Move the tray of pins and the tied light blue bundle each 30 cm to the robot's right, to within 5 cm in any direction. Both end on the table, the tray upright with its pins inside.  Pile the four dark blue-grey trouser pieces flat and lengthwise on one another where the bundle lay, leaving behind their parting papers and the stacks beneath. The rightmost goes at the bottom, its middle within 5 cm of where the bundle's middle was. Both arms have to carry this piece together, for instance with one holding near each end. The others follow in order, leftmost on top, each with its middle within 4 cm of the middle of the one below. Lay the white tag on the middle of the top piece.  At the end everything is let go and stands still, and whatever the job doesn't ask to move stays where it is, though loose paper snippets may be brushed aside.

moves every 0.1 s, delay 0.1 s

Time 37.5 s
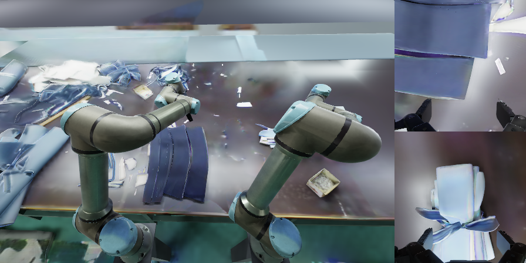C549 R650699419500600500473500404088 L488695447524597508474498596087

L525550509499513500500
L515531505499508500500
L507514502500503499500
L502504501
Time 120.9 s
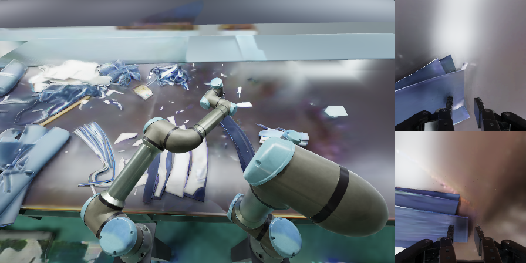C549 R584718359475597494524500403031 L544718487520595523486480597031

R500483500 L500482500
R501483500 L500483500
R500483499 L501482500
R500486500 L500486500
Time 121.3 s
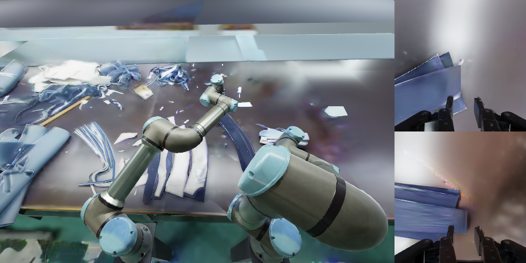C549 R584712359475597494524500403031 L544712487520595523486480597031

R500492500 L500491500
R501498500 L500497500
hold
hold
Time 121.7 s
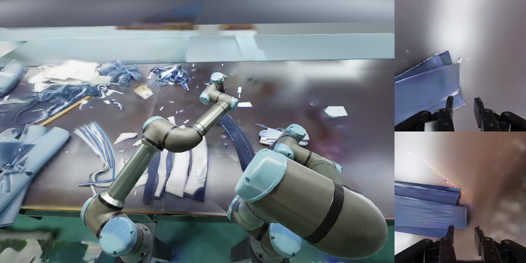C549 R584709359475597494524500403031 L544709487520595523486480597031

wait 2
L495500501
L478500505499498500500
L454500509498496500500
L428499511497494500500
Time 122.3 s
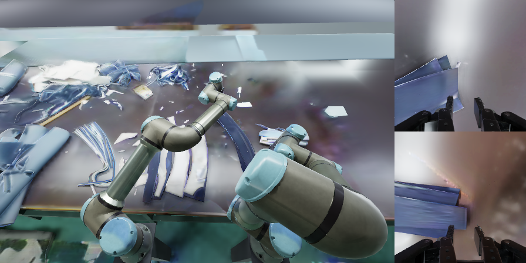C549 R584709359475597494524500403031 L540709488520596522484481597031

L407500508496493499500
L390500503495491499500
L379501494495490498500
L373501483495489498500
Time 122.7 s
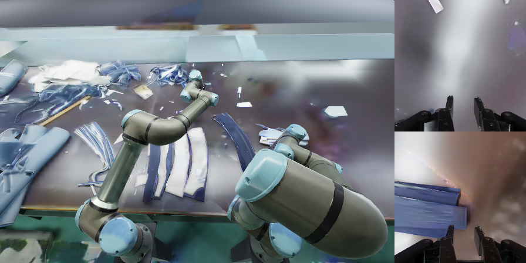C549 R584709359475597494524500403031 L505709490518596519475486596031

L370503471495489497500
L374503460495489497500
L383505450495490497500
L396505445496490497500
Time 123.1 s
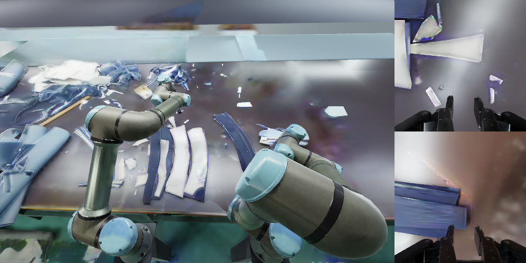C549 R584709359475597494524500403031 L459711478519597515461493592031

L411505444496491497500
L429504449497492497500
L448503459498495497500
L469502474499497498500
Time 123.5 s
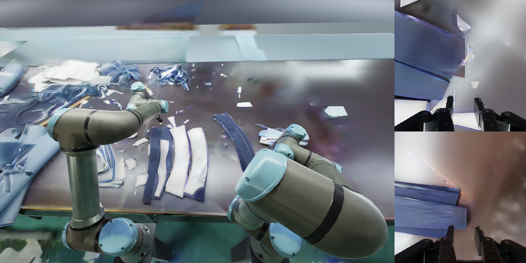C549 R584709359475597494524500403031 L428712458522597513451499587031

L487501488
L498500497
hold
hold
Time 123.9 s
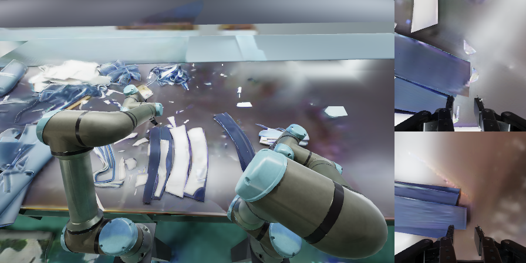C549 R584709359475597494524500403031 L423712454523597513450500586031

hold
R498500501
R495499503499501499500
R490499507
R485499512499501498500
R479500516499502498500
R472500519499503497500
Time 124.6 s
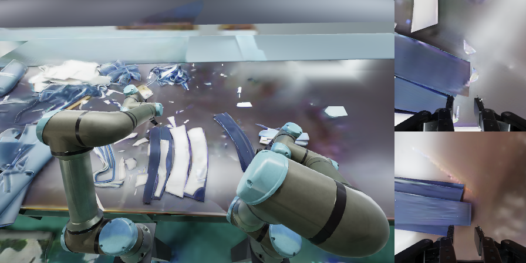C549 R581709361476597493523499403031 L423712454523597513450500586031

R465500521499503496500
R458499522500503496500
R452499522500503496500
R445499521500504496500
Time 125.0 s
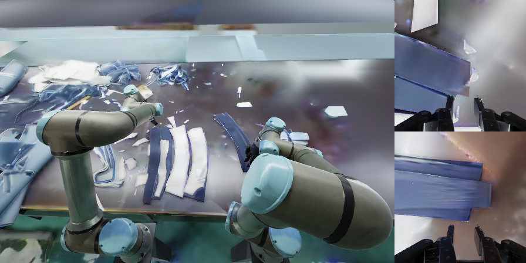C549 R567709369481598493519497402031 L423712454523597513450500586031

R437500520501504496500
R430500517501505497500
R424501512502505497500
R418501507502506498500
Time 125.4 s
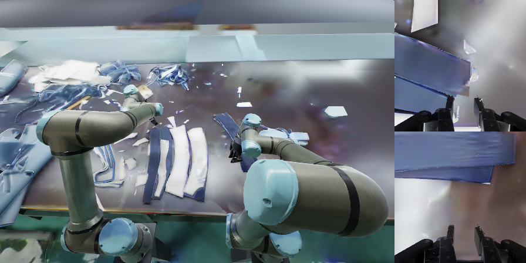C549 R544709375485599495513497401031 L423712454523597513450500586031

R413501500502506498500
R409501493502506499500
R406502485502505500500
R405502477503505501500
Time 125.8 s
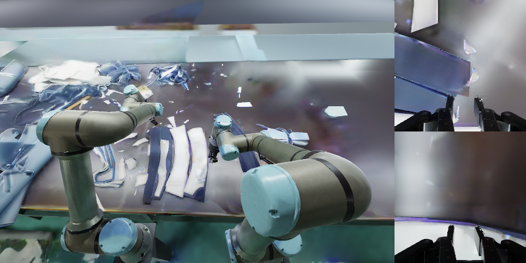C549 R513709374487599499505499400031 L423712454523597513450500586031

R406502470502505502500
R408502462502506503500
R411503455501505503500
R416503449501505504500
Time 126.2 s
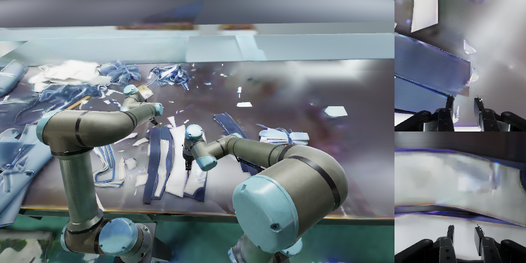C549 R479710362484599502498502400031 L423712454523597513450500586031

R422503446500504504500
R430503443500505504500
R437503443499504504500
R445503444499504503500
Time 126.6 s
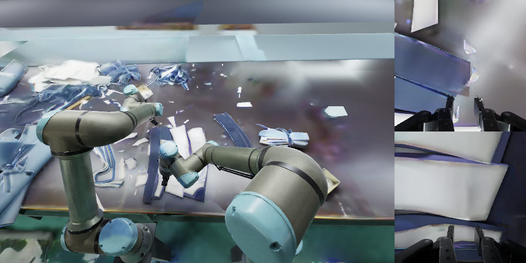C549 R452711342479598504492502400031 L423712454523597513450500586031

R453502448499503503500
R461502453499502503500
R470502461499502503500
R479502471
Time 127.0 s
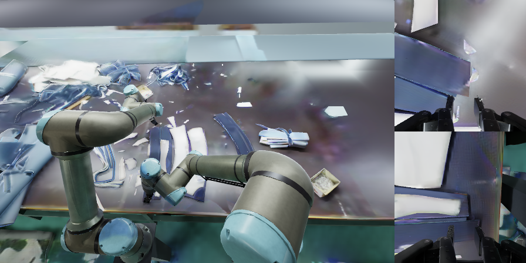C549 R436712324476597504488501401031 L423712454523597513450500586031

R487500482
R494500492
R498500498
hold
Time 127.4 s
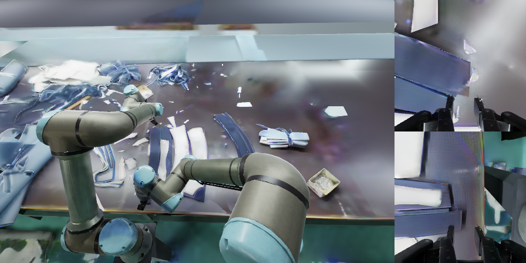C549 R432712318475597503487500401031 L423712454523597513450500586031

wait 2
R500505500 L499505501
R500509501 L499509501
R500511502 L499512501
R501510502 L499513500
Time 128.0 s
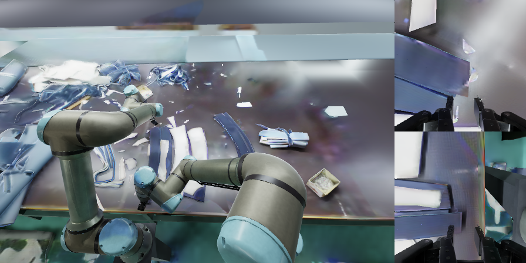C549 R432714318475597503488500401031 L423714454523597513450500586031

R501509502500501500500 L499511501
R501508501 L499511501
R501507502 L499510501
R501507502 L499509501
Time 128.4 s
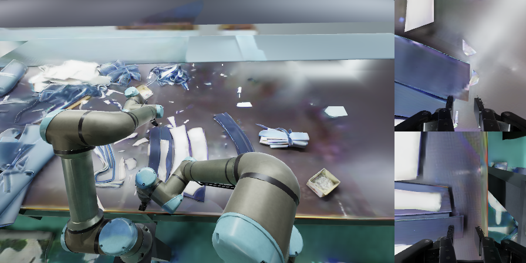C549 R432717319475597504487500401031 L423717454523597513450500586031

R501506502 L499508500
R500506501 L499508500
R500505501 L499508500
R500505501 L499507500
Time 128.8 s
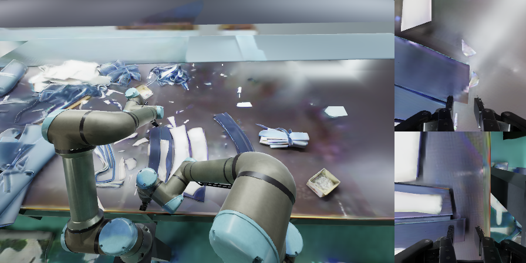C549 R432719319475597504487500401031 L423719455523597513450500586031

R501504501 L499506500
R501504500 L499506500
R501503500 L499507500
R500503500 L499506500
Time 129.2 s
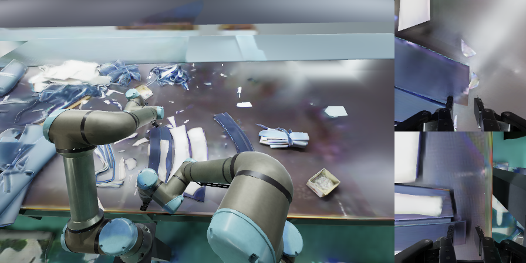C549 R432720320475597504487500401031 L423720455523597513450500586031

R500503501500501501500 L499506500
R500504501 L498506500
R501503501 L498506500
R500503500 L499505500
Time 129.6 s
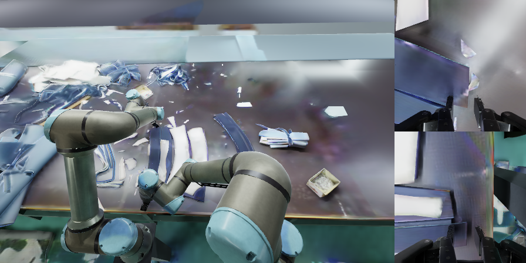C549 R432721320474596504486500401031 L423721455523597513450500586031

R500503500 L499505500
R500503500 L499505500
R500503500 L499506500
R501503500 L499506500
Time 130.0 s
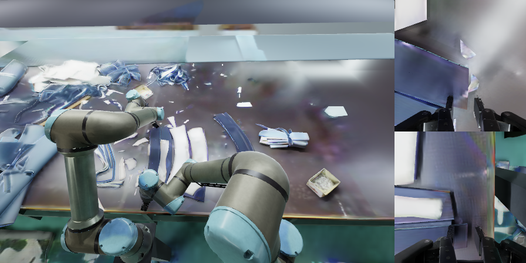C549 R432722320474596504486500401031 L422722455523597513450500586031

R500503500 L499505500
R500501500499500500470 L499504500500500500469
R500501500499500500470 L499503500500500500469
R500500500500500500471 L499503499500500500471
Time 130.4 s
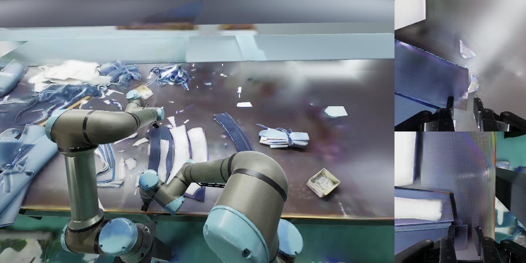C549 R432723320474597504486500401021 L422723455523597513450500586022

R500500500500500500488 L499502499500500500487
R500500500500500500492 L500501499500500500492
R500500500500500500492 L500501500500500500492
R500500501500500500492 L500500500500500500492
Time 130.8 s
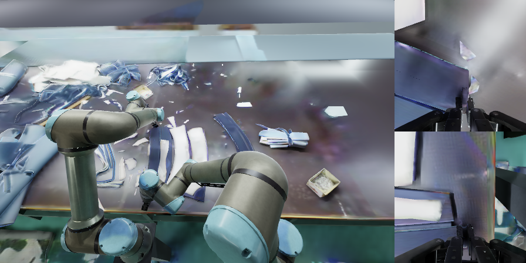C549 R432723320474597503486500401008 L422723455523596513450500586009

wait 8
R500494501 L500494499
R500488502 L500488498
R499482503 L500483498
R499482504 L500483498
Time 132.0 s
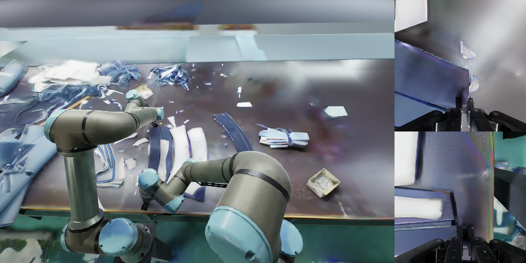C549 R432721320474597503486499401008 L422721455523596513450500586008

R499482504 L500483498
R500482504 L501483498
R500482502 L501481499
R500482502 L501481499
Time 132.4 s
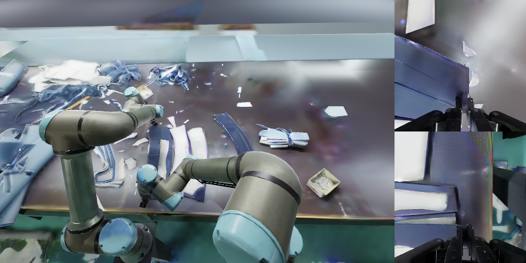C549 R432715321474597503486500401008 L422715454523597513450500586008

R499487501 L501486499
R499487501 L501487500
R499486501 L501485500
R500482501 L501482499
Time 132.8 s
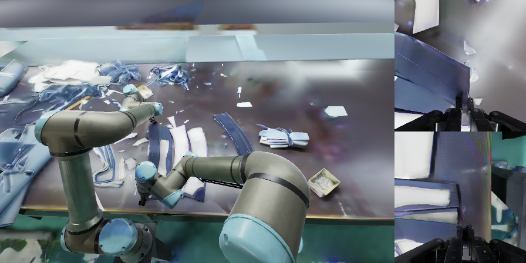C549 R432710322474597503486500401008 L422711453523597513450500586008

R500483501 L501481500
R500483501 L501481500
R499482502 L501481500
R499482502 L501481499
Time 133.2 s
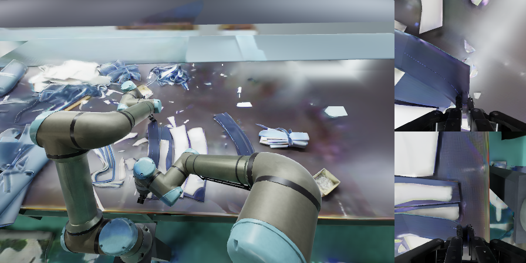C549 R432704323474597504486500401008 L422705453523597513450500586008

R499482501 L501481500
R500488500 L501486501
R500493500 L501492501
L501497501
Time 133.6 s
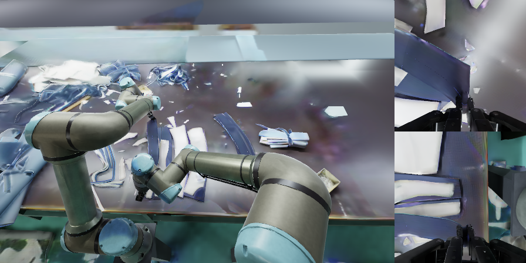C549 R432699323474597504486500401008 L422700452523597513450500586008

L501498501
L501498501
L501498501
L501498501
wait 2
